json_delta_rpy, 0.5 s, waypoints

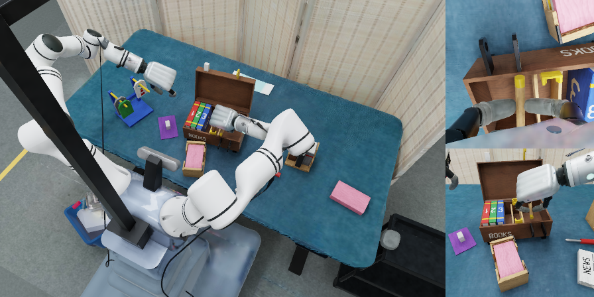R 427 -46 125, 22 3 -98, -1 100 2, 8, tips -1 99 113, -14 108 146, -15 87 76, -34 78 72, -51 80 66. L 430 205 202, -2 -1 -100, 11 -99 1, 28, tips 2 92 123, 21 119 149, 21 87 84, 37 78 73, 54 80 67. Camera -237 -341 1155, 48 22 -85, 42 -91 1

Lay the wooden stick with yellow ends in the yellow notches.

{"right": {"position": {"x": 12.6, "y": 30.1, "z": -3.5}, "rotation": {"roll": -0.8, "pitch": -3.0, "yaw": 4.9}, "grip": 0.00, "thumb": {"thumb_x": 0.0, "thumb_y": -0.1, "thumb_z": 0.2}, "index": {"index_x": 0.0, "index_y": 0.1, "index_z": 0.0}, "ring": {"ring_x": 0.0, "ring_y": 0.0, "ring_z": -0.1}}, "left": {"position": {"x": 0.2, "y": -0.1, "z": 0.1}, "grip": 0.32, "thumb": {"thumb_x": -0.2, "thumb_y": 0.5, "thumb_z": -0.8}, "index": {"index_x": 0.0, "index_y": -0.7, "index_z": -0.2}}}
